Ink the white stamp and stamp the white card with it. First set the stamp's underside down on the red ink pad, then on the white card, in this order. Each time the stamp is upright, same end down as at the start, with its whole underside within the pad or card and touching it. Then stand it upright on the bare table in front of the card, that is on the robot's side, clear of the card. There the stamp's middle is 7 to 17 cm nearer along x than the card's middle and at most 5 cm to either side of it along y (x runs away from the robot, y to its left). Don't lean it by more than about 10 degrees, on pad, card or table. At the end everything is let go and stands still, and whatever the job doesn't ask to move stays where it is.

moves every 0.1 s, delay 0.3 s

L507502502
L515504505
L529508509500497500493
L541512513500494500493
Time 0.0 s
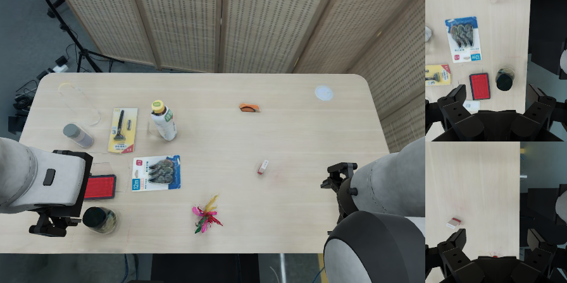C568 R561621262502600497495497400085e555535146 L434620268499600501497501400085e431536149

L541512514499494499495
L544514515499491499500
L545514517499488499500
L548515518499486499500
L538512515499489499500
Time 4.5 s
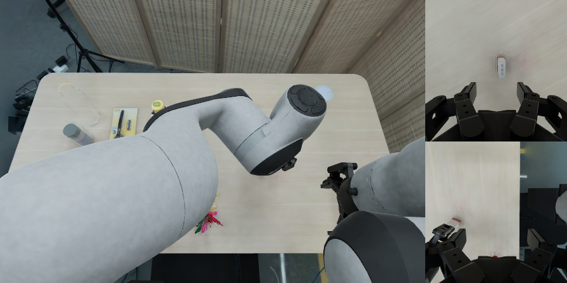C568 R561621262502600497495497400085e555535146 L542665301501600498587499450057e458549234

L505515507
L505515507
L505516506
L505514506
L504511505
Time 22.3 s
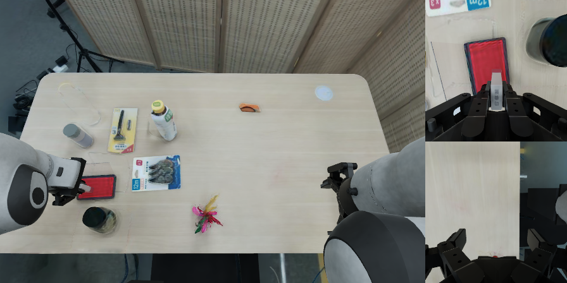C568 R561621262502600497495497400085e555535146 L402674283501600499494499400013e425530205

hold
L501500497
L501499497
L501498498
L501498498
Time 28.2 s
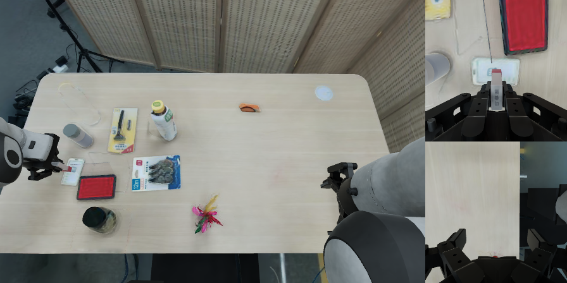C568 R561621262502600497495497400085e555535146 L379676300500600499494499400013e417537221

L502510500
L502514500
L502516501
L501516503
L500514505
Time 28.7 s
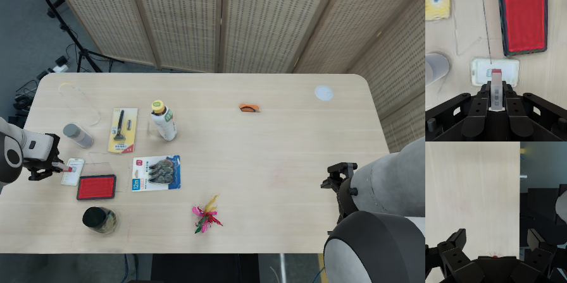C568 R561621262502600497495497400085e555535146 L379677300501600499495499400013e416537222

L499513505503501502490
L498512505503501502490
L498511505503500502490
L499511504
L499510504
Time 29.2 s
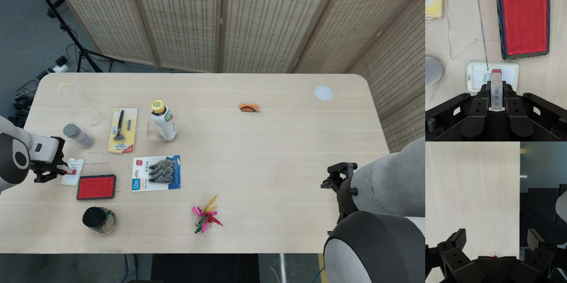C568 R561621262502600497495497400085e555535146 L380681299501600497495497400013e415539224

L499510504
L499508504
L499509504
L499509504
L499508504
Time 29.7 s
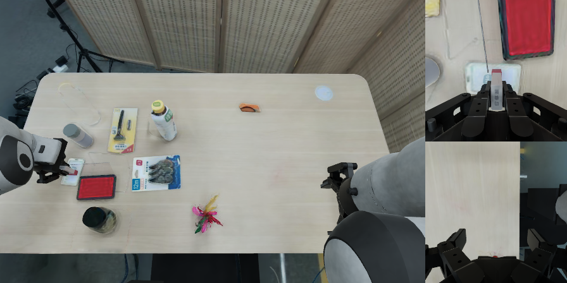C568 R561621262502600497495497400085e555535146 L380684299501600498495498400013e415540226

L499501504
L499494504
L499482497
L499469490
L498468475
L498470458
L498476446
L499485438
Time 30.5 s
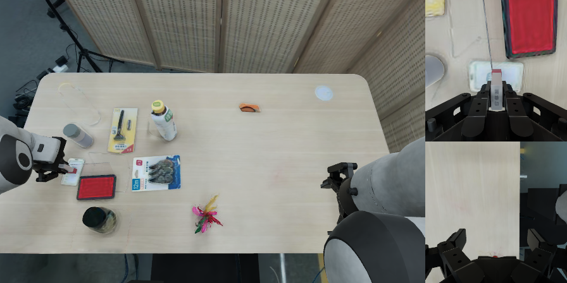C568 R561621262502600497495497400085e555535146 L379682300500600499495499400013e415539225

L498490438500503500490
L498493445500504501490
L498499454501504501490
L499503463502504502490
L499503472502505502490
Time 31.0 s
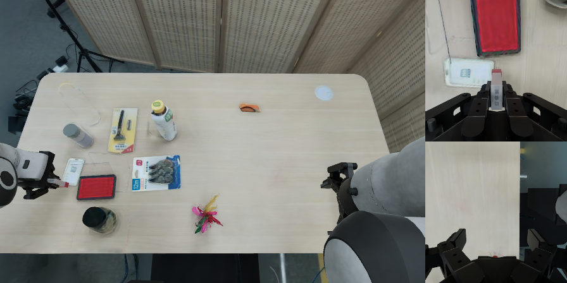C568 R561621262502600497495497400085e555535146 L379677287501600498498498400013e418534215

L499505480502505502490
L498506486502504502490
L497503490502504502490
L496505492502504502490
L496506493502504502490
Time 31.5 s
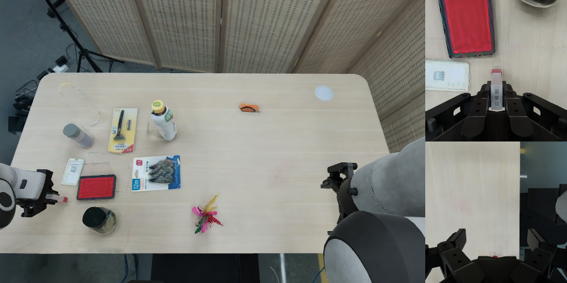C568 R561621262502600497495497400085e555535146 L379680276502600497498497400013e418533211

L495508494502504501490
L496510494501504501490
L496510494501503501490
L496510495501503501490
L496507496502503501490
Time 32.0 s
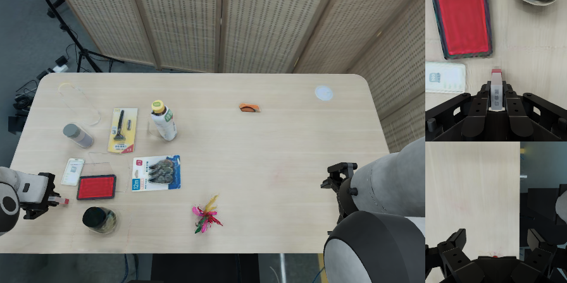C568 R561621262502600497495497400085e555535146 L379682275501600498497498400013e417533212

L496504497502503501490
L497503497502503501490
L497503496501503501490
L498503496501503501490
L498503496501503500490
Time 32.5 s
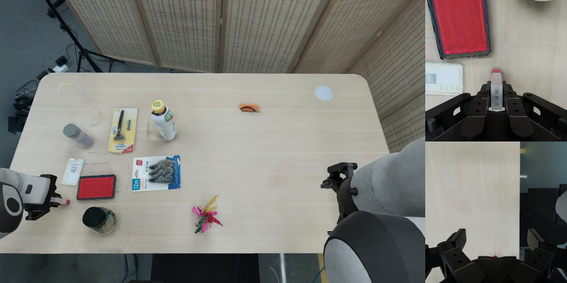C568 R561621262502600497495497400085e555535146 L379685274500600498497498400013e417534214

L498503495
L498503495
L499503495
L500503496
L501503496
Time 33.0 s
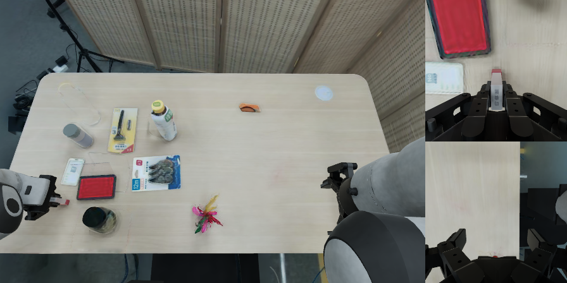C568 R561621262502600497495497400085e555535146 L378685274500600499495499400013e416534214

L502503496
L502503496
L502505496
L502507496
L502507496
L502507496
L502507496
L502507496
L502507496
L502507496
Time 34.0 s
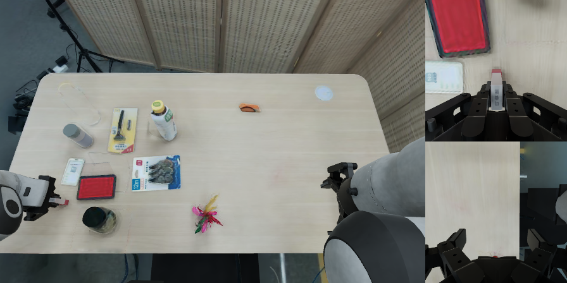C568 R561621262502600497495497400085e555535146 L377685274500600500494500400013e416534214

L502507496
L502507496
L502507496
L502507496
L502507496
L502507496
L502507496
L502507496499500500525
L502507496499500500525
L502507496499500500525
L500503500500500500516
L499497504501500500507
L499494505
L499493505
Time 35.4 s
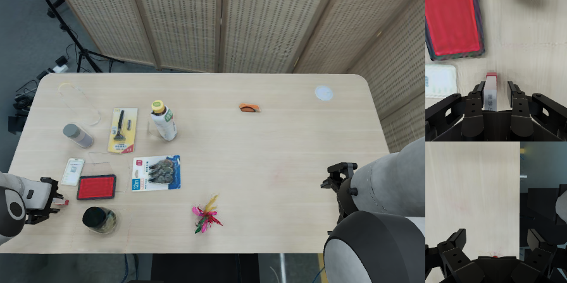C568 R561621262502600497495497400085e555535146 L378688272500600499494499400035e416535215

L500493504
L500494503
L501495501
L501497499
L501498498
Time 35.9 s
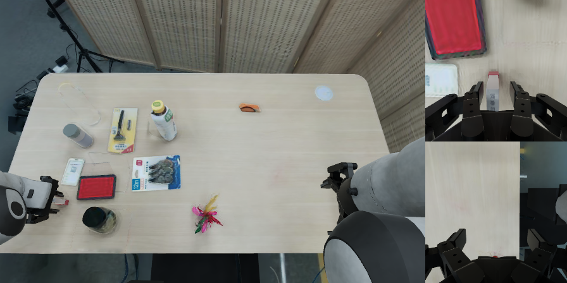C568 R561621262502600497495497400085e555535146 L378687273500600500494500400038e415535216

L502500497
L502500497
L502500497
L502500498
L501500498
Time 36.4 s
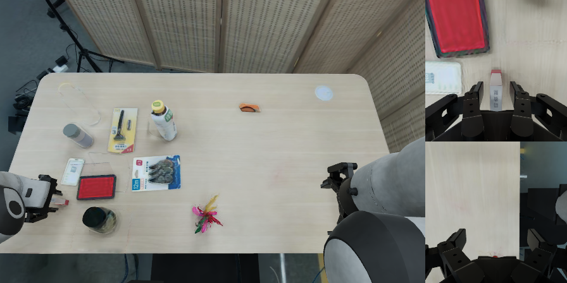C568 R561621262502600497495497400085e555535146 L377686274500600501494501400038e416535215

hold
hold
L500494499500500500508
L500488500500500500508
L500475500500500501514
L500464500500500501507
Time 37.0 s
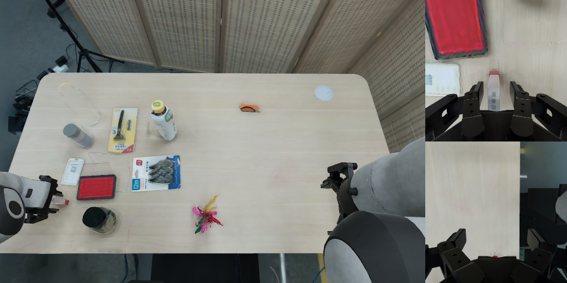C568 R561621262502600497495497400085e555535146 L378686273500600500494500400039e416534214

L499451500500500501513
L499441499500500502508
L497441498500500502510
L497443498
L496456498499498503500
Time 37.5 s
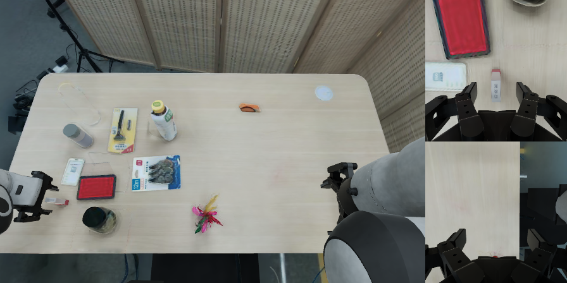C568 R561621262502600497495497400085e555535146 L379679274502600500494500400055e419532208

L496467498499498503500
L495481498498498503500
L494492499498498503500
L493498500498498503500
L493501500498498503500
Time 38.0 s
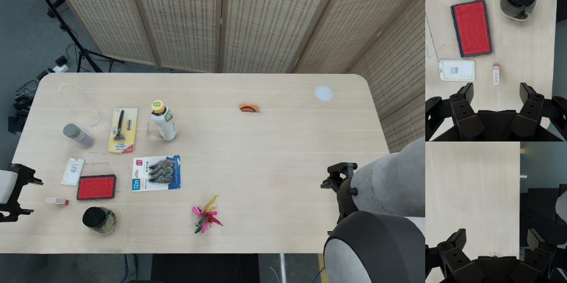C568 R561621262502600497495497400085e555535146 L379660274502600501492501400065e426528192

L493501500498498503500
L493501500498498503500
L494501501498498502500
L496501502
L498501503
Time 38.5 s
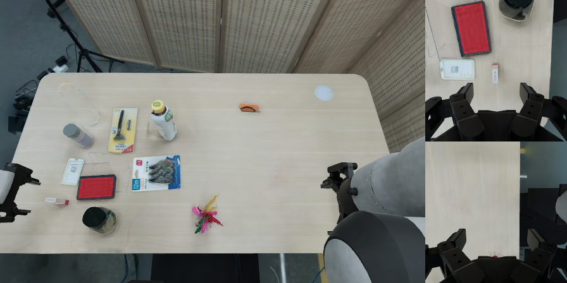C568 R561621262502600497495497400085e555535146 L379657273501600500492501400065e427527189

L500502504
L500503503
L500503502
hold
hold
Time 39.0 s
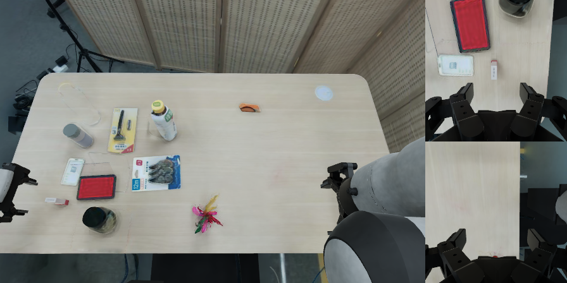C568 R561621262502600497495497400085e555535146 L378657273500600499494499400065e427527190

hold
hold
hold
hold
hold
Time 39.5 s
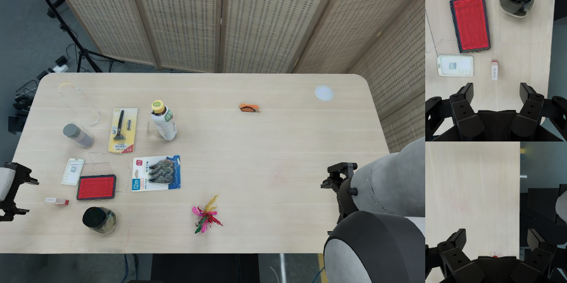C568 R561621262502600497495497400085e555535146 L378658274500600499494499400065e426528191

hold
hold
hold
hold
hold
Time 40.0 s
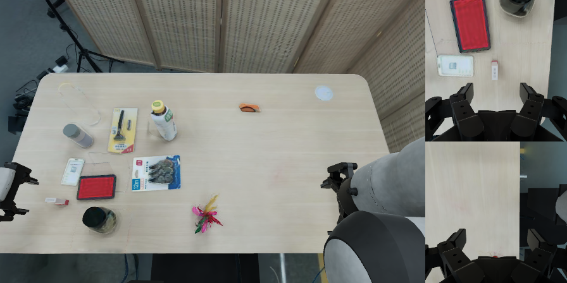C568 R561621262502600497495497400085e555535146 L378658274500600499494499400065e426528191

hold
hold
hold
hold
hold
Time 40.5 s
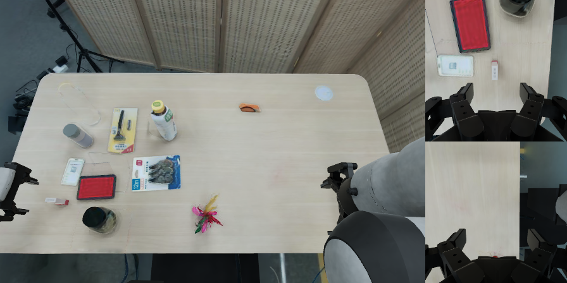C568 R561621262502600497495497400085e555535146 L378658274500600499494499400065e426528191

done
